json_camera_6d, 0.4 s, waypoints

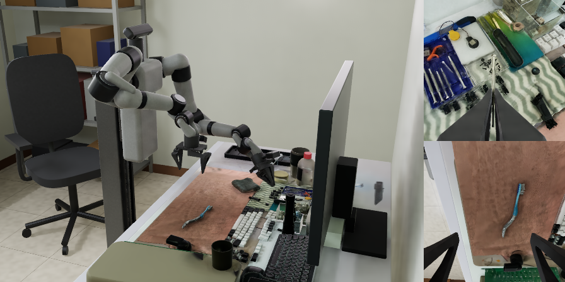R -76 102 1730, -2 94 33, 94 13 -32, 89. L 245 173 1880, 45 85 -28, -78 22 -58, 3. Camera 863, 0 -94 -34
{"right": {"position": [-0.076, 0.102, 1.730], "rotation": [0.349, -0.302, 0.887, 0.937, 0.133, -0.323], "gripper": 0.089}, "left": {"position": [0.245, 0.173, 1.880], "rotation": [0.429, -0.481, -0.764, -0.785, 0.220, -0.579], "gripper": 0.003}}

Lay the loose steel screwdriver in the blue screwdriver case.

{"right": {"position": [-0.076, 0.102, 1.730], "rotation": [0.349, -0.302, 0.887, 0.937, 0.133, -0.323], "gripper": 0.089}, "left": {"position": [0.297, 0.167, 1.890], "rotation": [0.594, -0.550, -0.587, -0.523, 0.291, -0.801], "gripper": 0.000}}
